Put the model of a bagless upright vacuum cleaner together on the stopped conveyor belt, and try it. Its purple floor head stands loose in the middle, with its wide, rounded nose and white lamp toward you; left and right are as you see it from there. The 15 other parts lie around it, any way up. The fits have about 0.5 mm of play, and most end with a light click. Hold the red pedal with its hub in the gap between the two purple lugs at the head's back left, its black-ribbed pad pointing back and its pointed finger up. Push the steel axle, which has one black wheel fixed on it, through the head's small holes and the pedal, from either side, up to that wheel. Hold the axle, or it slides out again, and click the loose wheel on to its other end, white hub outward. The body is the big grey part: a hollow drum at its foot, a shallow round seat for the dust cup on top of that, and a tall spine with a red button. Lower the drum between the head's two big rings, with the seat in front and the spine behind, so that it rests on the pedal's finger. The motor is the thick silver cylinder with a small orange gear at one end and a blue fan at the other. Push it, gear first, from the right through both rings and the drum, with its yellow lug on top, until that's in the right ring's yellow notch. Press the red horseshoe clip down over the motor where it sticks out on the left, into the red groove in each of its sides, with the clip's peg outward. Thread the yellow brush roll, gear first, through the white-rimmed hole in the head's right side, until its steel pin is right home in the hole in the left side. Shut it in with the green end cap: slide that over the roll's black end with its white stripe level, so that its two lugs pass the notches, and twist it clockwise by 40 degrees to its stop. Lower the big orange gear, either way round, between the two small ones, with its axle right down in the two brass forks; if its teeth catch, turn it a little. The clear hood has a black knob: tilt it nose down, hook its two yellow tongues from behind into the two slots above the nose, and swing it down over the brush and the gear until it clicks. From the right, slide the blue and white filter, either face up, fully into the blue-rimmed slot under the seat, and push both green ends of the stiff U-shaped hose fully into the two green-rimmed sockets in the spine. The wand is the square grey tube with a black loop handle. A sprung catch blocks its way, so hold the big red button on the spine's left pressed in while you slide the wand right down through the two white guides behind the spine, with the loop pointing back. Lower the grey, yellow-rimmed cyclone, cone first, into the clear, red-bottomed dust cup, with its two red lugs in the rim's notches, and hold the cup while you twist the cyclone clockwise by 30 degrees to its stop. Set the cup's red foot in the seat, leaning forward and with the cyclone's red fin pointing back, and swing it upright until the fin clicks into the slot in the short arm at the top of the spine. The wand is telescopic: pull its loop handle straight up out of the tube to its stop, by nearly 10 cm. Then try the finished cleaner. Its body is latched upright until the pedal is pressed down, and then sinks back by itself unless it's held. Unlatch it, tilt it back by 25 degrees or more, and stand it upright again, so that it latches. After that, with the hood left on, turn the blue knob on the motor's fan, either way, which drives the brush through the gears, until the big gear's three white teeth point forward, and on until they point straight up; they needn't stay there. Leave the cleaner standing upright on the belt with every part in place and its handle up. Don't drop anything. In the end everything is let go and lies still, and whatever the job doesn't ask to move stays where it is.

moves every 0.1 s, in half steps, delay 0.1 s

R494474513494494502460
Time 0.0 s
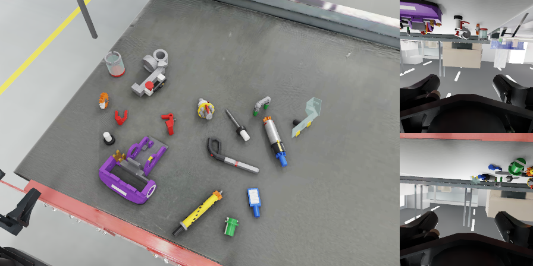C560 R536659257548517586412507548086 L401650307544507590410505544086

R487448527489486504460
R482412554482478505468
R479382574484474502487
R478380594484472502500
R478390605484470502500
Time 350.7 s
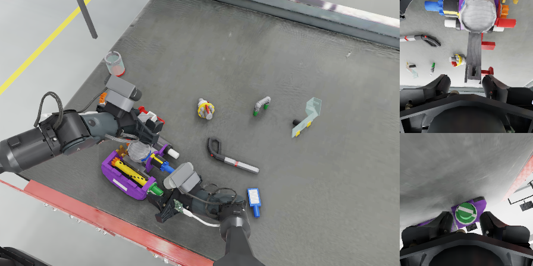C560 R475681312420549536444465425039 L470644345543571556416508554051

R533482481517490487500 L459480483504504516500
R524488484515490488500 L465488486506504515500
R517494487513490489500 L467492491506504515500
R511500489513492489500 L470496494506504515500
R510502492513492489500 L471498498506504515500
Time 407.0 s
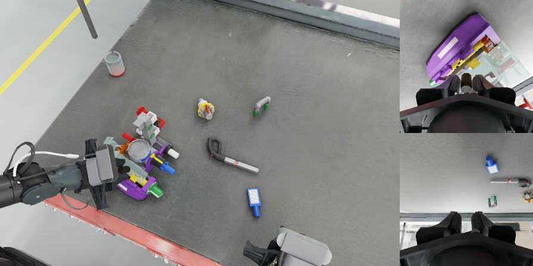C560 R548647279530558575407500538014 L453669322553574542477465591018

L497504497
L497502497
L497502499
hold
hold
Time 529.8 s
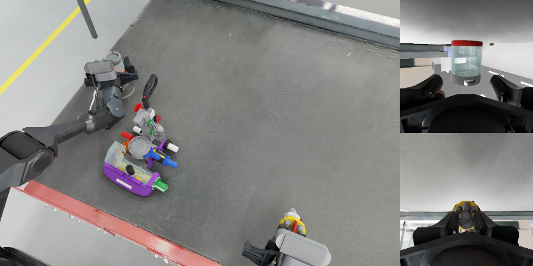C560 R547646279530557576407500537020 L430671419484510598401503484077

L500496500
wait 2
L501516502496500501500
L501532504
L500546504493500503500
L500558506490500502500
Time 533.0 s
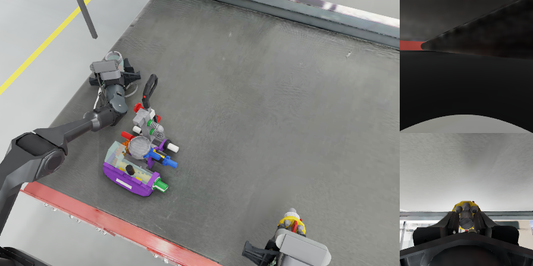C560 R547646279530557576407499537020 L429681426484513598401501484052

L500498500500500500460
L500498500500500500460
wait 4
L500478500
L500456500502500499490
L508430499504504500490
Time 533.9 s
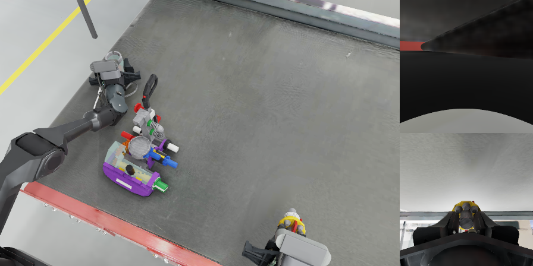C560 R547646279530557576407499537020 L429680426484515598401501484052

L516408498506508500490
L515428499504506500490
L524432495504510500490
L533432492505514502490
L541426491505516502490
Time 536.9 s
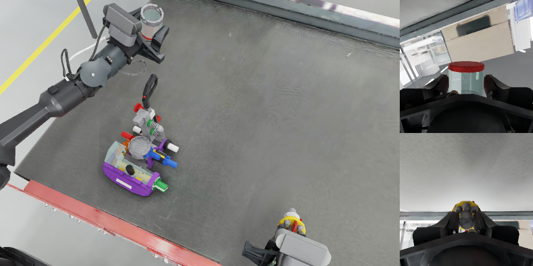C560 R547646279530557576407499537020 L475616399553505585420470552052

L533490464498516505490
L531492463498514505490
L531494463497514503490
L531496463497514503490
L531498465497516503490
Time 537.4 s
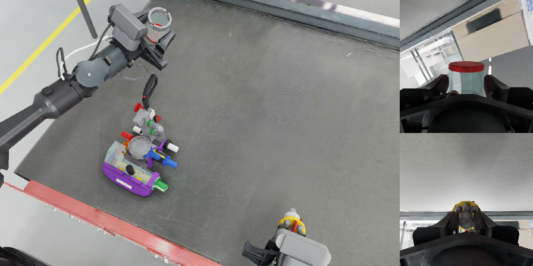C560 R547646279530557576407499537020 L479614393560508580428463558052

L531500465495516504490
L531502465495516504490
L531502463495514504490
L531504463495514504490
L529506463495514504490
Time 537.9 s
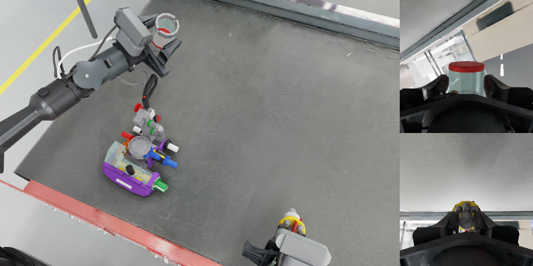C560 R547646279530557576407499537020 L484613386568512573438456565052

L529508463495514504490
L527510464494514502490
L528510466495514504490
L528510466493514503490
L527512464492514501490
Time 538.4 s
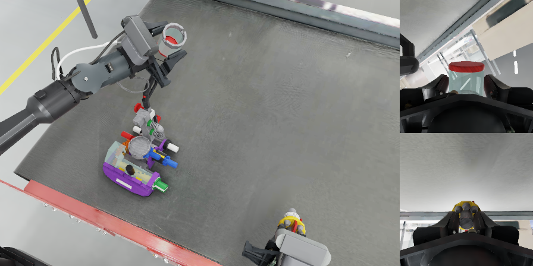C560 R547646279530557576407499537020 L488615380573516567448450569052

L527510464492514501490
L527512464493514503490
L527514464492514501490
L527516464493514503490
L527518464493514503490
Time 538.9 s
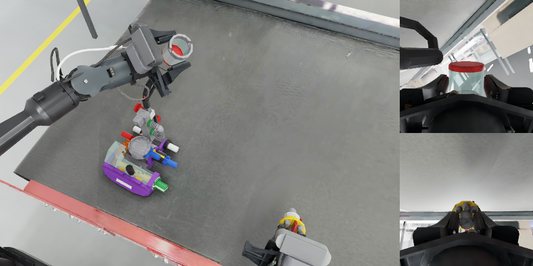C560 R547646279530557576407499537020 L491617374577522560459446573052

L526518462490514502490
L526520462491514504490
L526522462491514504490
L524522463491514504490
L524524463491514504490
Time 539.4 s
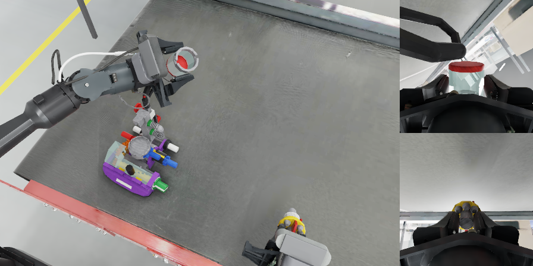C560 R547646279530557576407499537020 L494620367581528552471442577052

L524524463489514504490
L525524465488514502490
L524522467487512501490
L521518471489510498490
L517514478490506495490
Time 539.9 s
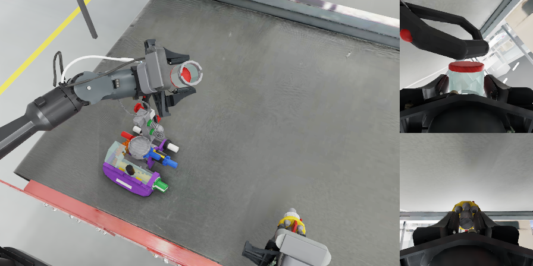C560 R547646279530557576407499537020 L496624362583534545482441578052

L516512481488504496490
L518512480487504494490
L519512478485506495490
L519514478485506495490
L517512478487506494490
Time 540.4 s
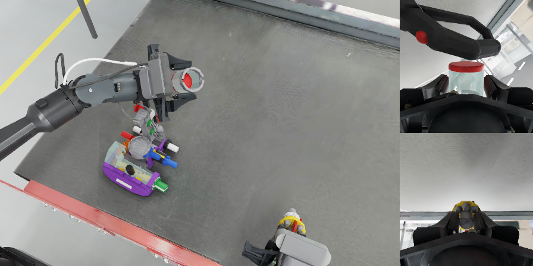C560 R547646279530557576407499537020 L497626359583537542487440579052

L517508483489504493490
L517506487488502492490
L515502490486500490490
L515502490486500490490
L515502490486500490490
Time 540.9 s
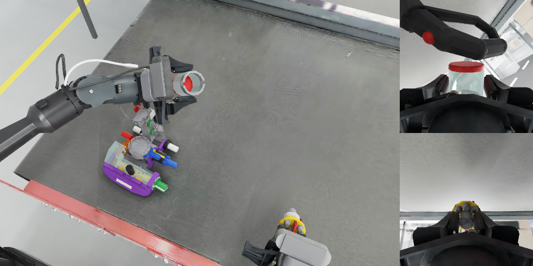C560 R547646279530557576407499537020 L497627358583538541490439579052

L514502491486500490490
L511502494488500492490
L506504498492500497490
L504506500
L503506501
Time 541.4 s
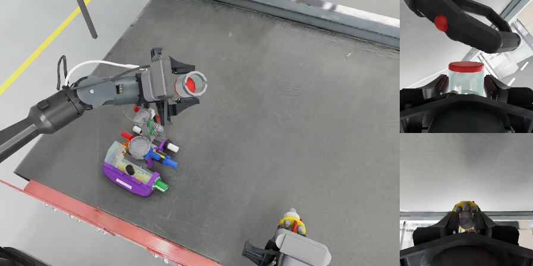C560 R547646279530557576407499537020 L499626357585537539487444582052

hold
hold
L503506490501504504490
L506516481501508508490
L506526472502512512490
L507532467501516515490
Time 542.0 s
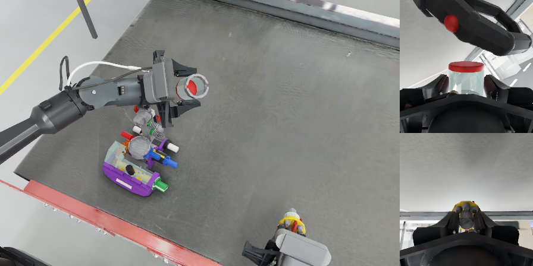C560 R547646279530557576407499537020 L500628355585539536490445583052

L507538467501516515490
L506540466500518517490
L506546466500518517490
L505548464500518517490
L504552460500520517490
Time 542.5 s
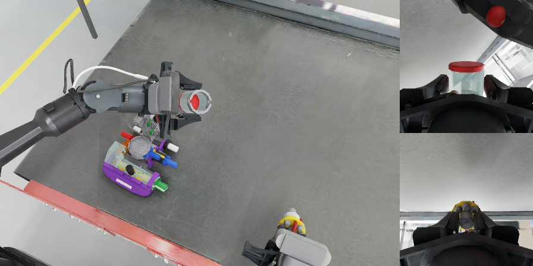C560 R547646279530557576407499537020 L501633349585546527504445583052

L505556456499520520490
L502568448498524522490
L501576442495528526490
L499580441495530526490
L494580440495528526490
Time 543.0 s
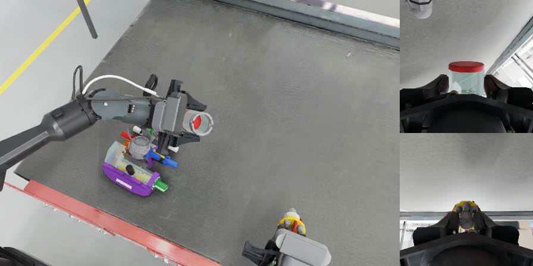C560 R547646279530557576407499537020 L502643340581556514523447582052

L493578441494528524490
L491578442492528524490
L488580440490528525490
L485584439488528526490
L483580444488524524490
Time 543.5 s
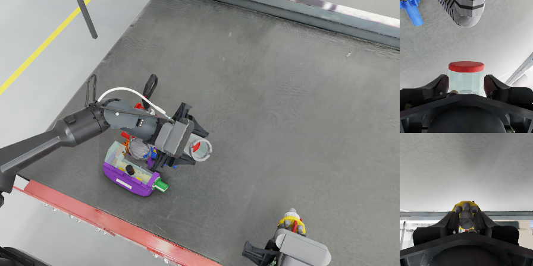C560 R547646279530557576407499537020 L501657329572569498545455577052

L483576449489522521490
L484554463490516514490
L488536475491512510490
L491522482492508507490
L492518484493506505490
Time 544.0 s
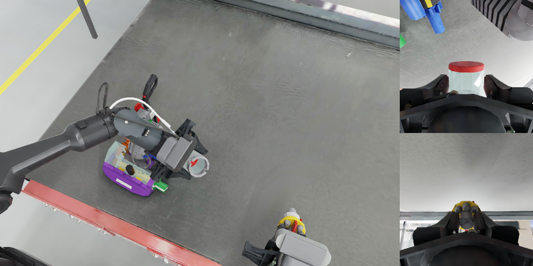C560 R547646279530557576407499537020 L500664324567574490554461575052

L492514486495504504490
L492512486495504504490
L492512486495504504490
L494508489494504502490
R491498505499504509490 L497506493
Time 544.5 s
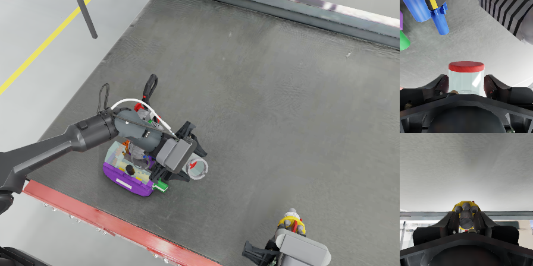C560 R547646279530557576407499537020 L499665323565575488556463574052

R484496508498506518490 L499502496
R475494514496510529490
R472496515494512534490
R467496515493514539490
R467496515494514541490
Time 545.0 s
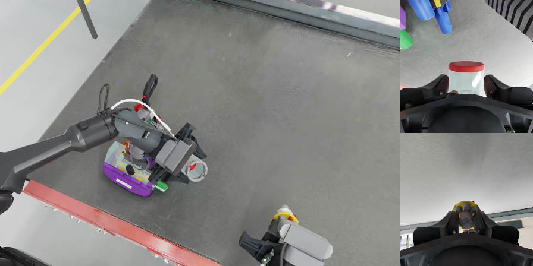C560 R543646282523565573412482544020 L499666322565575487557464574052

R467498515492514541490
R467494515493514539490
R467494515493514539490
R465494515493512539490
R465494515491512540490
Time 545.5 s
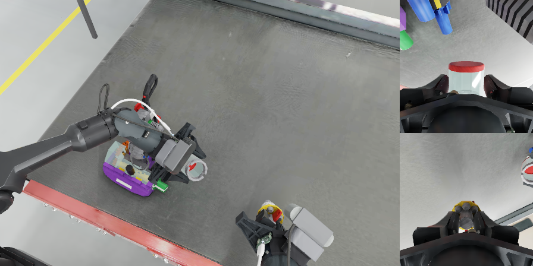C560 R537645285512572568425461554020 L499666322565575487556464574052

R463494514492512541490
R459492516493512543490
R456492514495512543490
R456492514495512543490
R456492513493512543490
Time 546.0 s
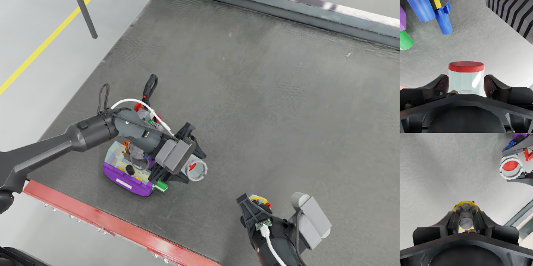C560 R530643289497577564445445563020 L499666322565575486556464574052

R454490513494512545490
R451490512494510545490
R451490512494510545490
R449488511494510545490
R448486509494508545490
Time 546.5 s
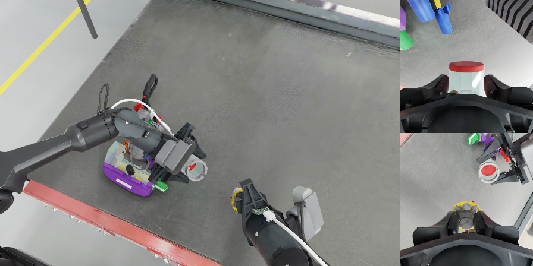C560 R524642293482576562470435570020 L499666322565575486556464574052

R448486509494508545490
R447486507495506544490
R447486507495506544490
R447486507495506543490
R449488507495506543490
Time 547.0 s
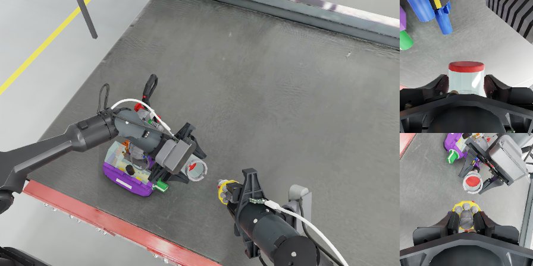C560 R517640297468571563496433574020 L499666322565575486556464574052

R454494509494504534490
R458500507495500527490
R462504506497498520490
R469500503499498513490
R472502500499496509490
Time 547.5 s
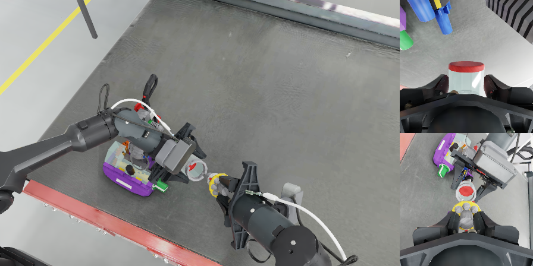C560 R513640301460567563511435576020 L499666322565575486556464574052

R471506498499496509490
R472508500498496507490
R472510500498496507490
R473510495498496507490
R476506492498494507490
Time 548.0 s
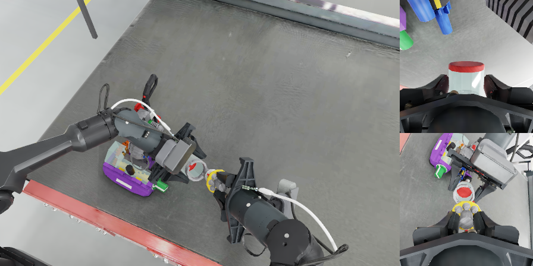C560 R512642304461567563512436576020 L499666322565575486556464574052

R476502488498494507490
R476498488500494506490
R477496485500494506490
R477496485500494506490
R480496486500494504490
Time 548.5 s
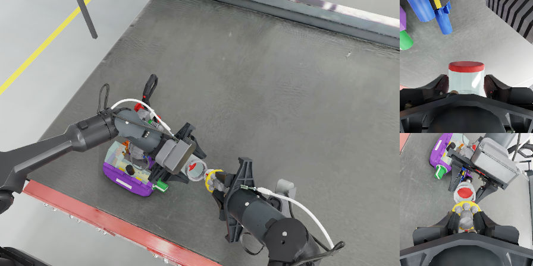C560 R511643304459566563514436576020 L499666322565575486556464574052

R485494489501494502490
R488496492
R493498494
hold
hold
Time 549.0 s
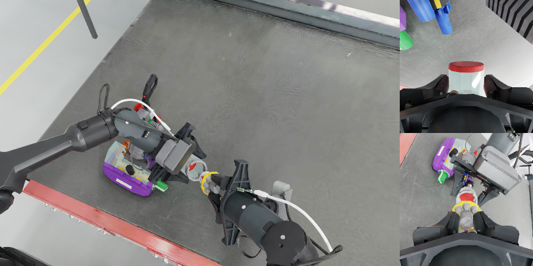C560 R509643302457566562512436576020 L499666322565575486556464574052

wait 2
R497506508
R490512514502502499490
R488518519
R492524524503504497490
R494524528
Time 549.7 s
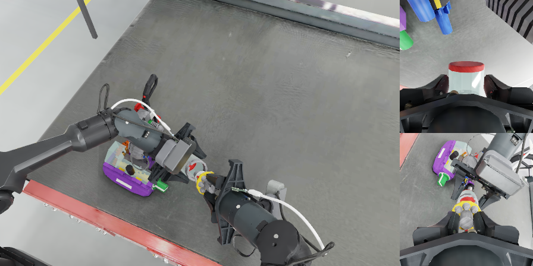C560 R506644303457565562512436576020 L499666322565575486556464574052

R494526530
R495526527
R498524524
R500520522
R501518519
